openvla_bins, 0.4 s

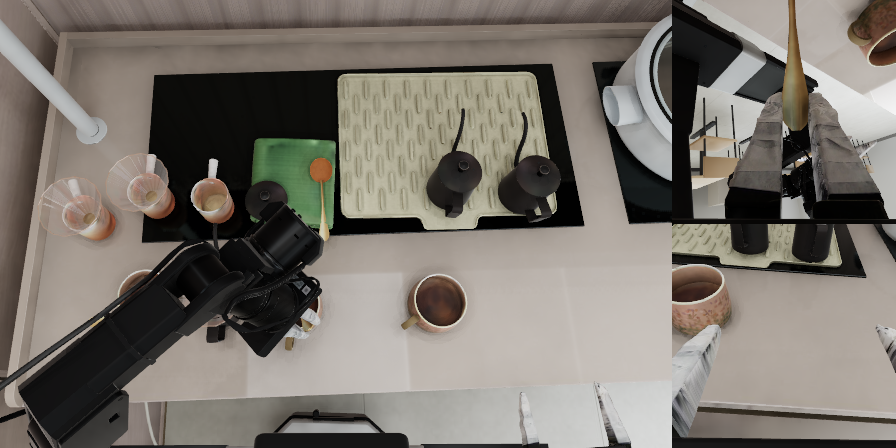R 310 238 682, -7 -89 46, 100 -8 0, 101. L -39 134 660, 39 41 82, 66 -75 6, 16. Camera 853, 1 -30 -95

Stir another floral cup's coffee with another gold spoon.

128 128 128 128 128 128 255 122 116 155 98 136 108 0
